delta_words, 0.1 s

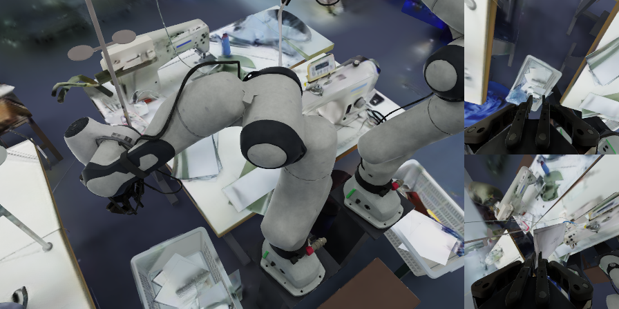R 160 513 960, -45 89 -3, 89 44 -7, 9. L -305 925 482, 20 98 -8, 55 -4 83, 25. Camera 1121, 0 80 60, 100 1 0

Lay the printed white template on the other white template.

R right 3 down 4 near 50 ccw 6 tipright 2 close 8 L left 49 down 7 near 22 tipnear 3 ccw 2 tipright 1 open 1
